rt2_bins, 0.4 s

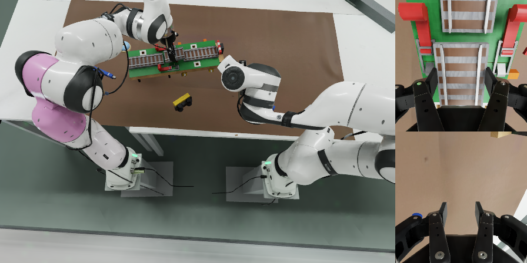R 331 -169 189, 50 -26 -82, 86 6 50, 45. L 490 167 115, 1 -10 -99, 97 23 -1, 66. Camera -195 18 1042, 30 1 -95, 5 -100 1

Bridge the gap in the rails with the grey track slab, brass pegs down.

0 128 128 128 128 128 128 124 128 128 128 128 128 128 181
